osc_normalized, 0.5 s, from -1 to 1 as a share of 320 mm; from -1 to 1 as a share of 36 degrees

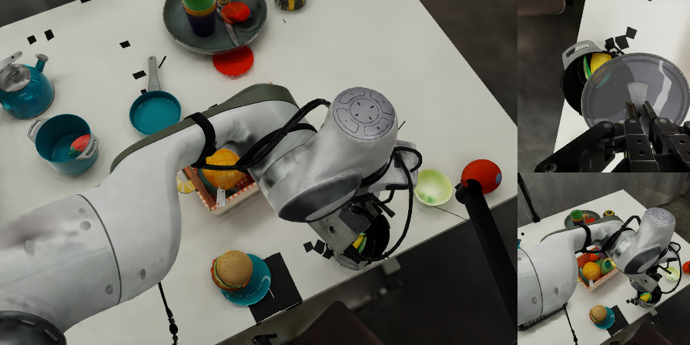R 299 -361 193, 1 -11 -99, 99 13 0, 11. Camera 115 -58 1040, 34 -23 -91, -57 -82 0

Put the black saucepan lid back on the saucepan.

[-0.100, -0.078, -0.011, 0.003, -0.002, 0.000, 1.00]
